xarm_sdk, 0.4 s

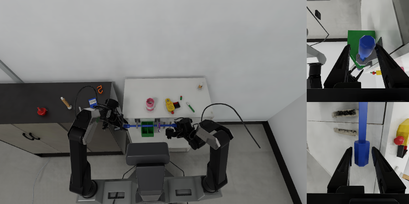R 331 -168 -16, 68 29 -67, 71 -2 71, 36. L 330 139 -11, 0 -51 -86, 100 -2 2, 42. Camera -81 -7 958, 52 -3 -86, -4 -100 1
right.set_servo_cartesian([330.7, -168.0, -15.9, 133.7, -12.7, 101.6])
right.set_gripper_position(288)
left.set_servo_cartesian([330.5, 138.8, -10.6, 179.0, 30.5, 88.4])
left.set_gripper_position(339)

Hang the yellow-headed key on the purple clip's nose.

right.set_servo_cartesian([312.8, -174.9, 3.7, 133.3, -13.0, 101.7])
right.set_gripper_position(294)
left.set_servo_cartesian([315.7, 174.8, 18.0, 176.7, 27.5, 87.3])
left.set_gripper_position(342)
